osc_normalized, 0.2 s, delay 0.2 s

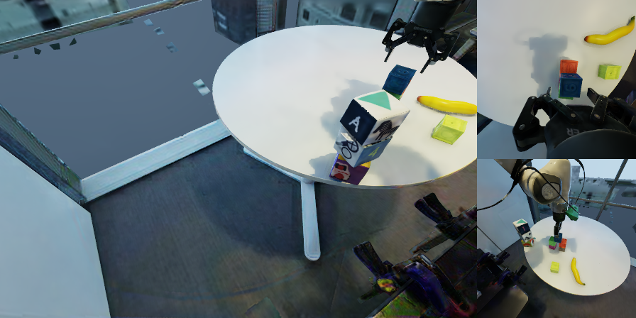R 568 -263 174, 3 0 -100, -95 -32 -3, 88. Camera 275 413 539, 56 -27 -78, -50 -86 -6

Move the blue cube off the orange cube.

[0.000, 0.004, 0.000, -0.004, -0.001, -0.002, -1.00]
